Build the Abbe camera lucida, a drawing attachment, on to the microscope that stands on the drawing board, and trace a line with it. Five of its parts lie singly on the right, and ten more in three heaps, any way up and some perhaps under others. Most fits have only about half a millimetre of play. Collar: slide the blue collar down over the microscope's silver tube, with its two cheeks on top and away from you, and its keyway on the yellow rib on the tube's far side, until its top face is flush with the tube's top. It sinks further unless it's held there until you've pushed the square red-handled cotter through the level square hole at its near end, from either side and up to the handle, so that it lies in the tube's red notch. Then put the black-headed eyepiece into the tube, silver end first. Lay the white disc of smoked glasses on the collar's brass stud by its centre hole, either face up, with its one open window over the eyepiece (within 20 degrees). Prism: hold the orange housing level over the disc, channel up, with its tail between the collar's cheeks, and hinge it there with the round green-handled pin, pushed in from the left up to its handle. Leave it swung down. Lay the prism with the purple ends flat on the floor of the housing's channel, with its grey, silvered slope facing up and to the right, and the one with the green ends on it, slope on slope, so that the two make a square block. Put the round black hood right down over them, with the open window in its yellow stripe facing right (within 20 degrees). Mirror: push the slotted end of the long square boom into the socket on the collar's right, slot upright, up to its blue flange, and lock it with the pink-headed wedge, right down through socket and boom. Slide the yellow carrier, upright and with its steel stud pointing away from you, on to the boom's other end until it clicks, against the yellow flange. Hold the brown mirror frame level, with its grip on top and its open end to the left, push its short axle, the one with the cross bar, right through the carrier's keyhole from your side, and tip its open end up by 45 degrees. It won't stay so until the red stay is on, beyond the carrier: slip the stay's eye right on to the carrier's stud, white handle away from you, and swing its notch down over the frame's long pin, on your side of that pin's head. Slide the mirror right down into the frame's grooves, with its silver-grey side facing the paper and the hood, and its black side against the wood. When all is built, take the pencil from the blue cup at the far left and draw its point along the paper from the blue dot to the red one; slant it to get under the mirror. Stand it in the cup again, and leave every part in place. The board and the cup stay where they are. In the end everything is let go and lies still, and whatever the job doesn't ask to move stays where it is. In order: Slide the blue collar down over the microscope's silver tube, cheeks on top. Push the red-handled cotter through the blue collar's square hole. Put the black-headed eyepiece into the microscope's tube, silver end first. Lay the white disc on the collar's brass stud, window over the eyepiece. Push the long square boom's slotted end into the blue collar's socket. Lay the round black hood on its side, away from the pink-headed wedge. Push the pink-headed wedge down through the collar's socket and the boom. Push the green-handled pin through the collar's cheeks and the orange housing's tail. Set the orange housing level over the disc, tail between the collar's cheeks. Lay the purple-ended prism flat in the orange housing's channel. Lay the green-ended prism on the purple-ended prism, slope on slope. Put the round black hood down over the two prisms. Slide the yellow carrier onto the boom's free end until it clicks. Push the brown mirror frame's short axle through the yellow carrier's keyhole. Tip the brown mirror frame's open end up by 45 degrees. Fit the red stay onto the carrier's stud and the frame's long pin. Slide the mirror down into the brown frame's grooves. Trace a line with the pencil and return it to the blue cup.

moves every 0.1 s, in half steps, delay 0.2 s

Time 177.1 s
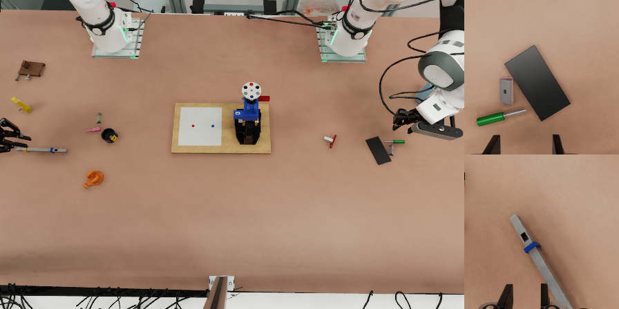C570 R312711339551586508449538422028e335582412 L651697346499600499403499526050e592570430

R505514477459464478500
R504514479458466480500
R507514478458466480500
R507514478457468481500
R507512478459470482500
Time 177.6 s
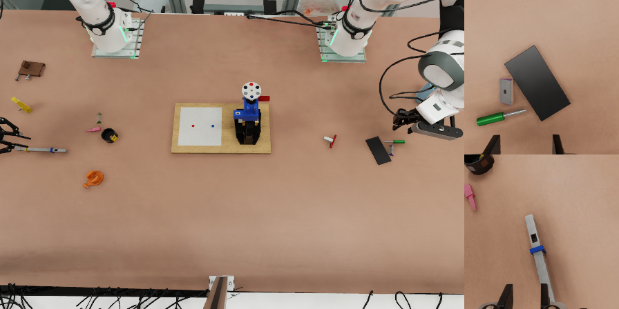C570 R312712339557582505475523406028e330584413 L651697346499600499403499526050e592570430

R507512478463474483500
R507510478467478485500
R507510478477488487500
R508508477483496489500
R508508477488500490500
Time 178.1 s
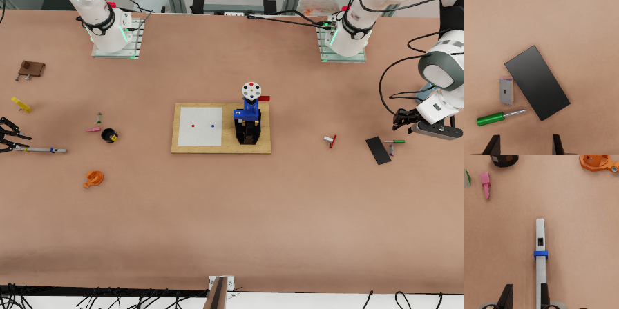C570 R312713339561579502495506400028e327585414 L651697346499600499403499526050e592570430

R508506477489502491500
R507506478489502491500
R506508480491502492500
R503508485493502493500
R502508489496502495500
